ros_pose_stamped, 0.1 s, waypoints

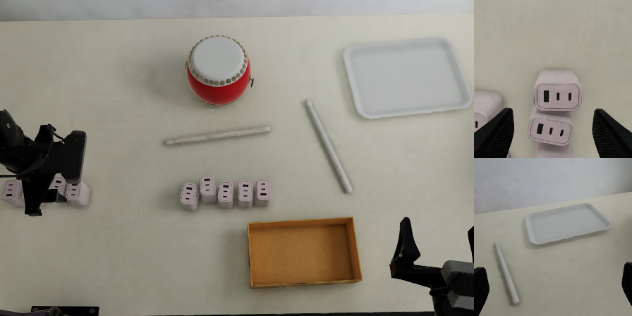R 177 -310 209, 96 -4 -26, -6 -100 -6, 100. L 266 340 89, 2 -12 -99, -100 -5 -1, 61. Camera 17 -13 858, 38 3 -93, 5 -100 -1
right_pose: {position: {x: 0.1767, y: -0.3103, z: 0.2086}, orientation: {x: -0.792, y: 0.043, z: -0.608, w: 0.008}}
right_gripper: {position: 0.0998}
left_pose: {position: {x: 0.2663, y: 0.3397, z: 0.0892}, orientation: {x: 0.725, y: -0.686, z: 0.048, w: 0.039}}
left_gripper: {position: 0.0611}

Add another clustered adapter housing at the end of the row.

right_pose: {position: {x: 0.1767, y: -0.3104, z: 0.2087}, orientation: {x: -0.792, y: 0.043, z: -0.609, w: 0.008}}
left_pose: {position: {x: 0.2625, y: 0.3366, z: 0.0828}, orientation: {x: 0.725, y: -0.686, z: 0.046, w: 0.047}}
left_gripper: {position: 0.0619}
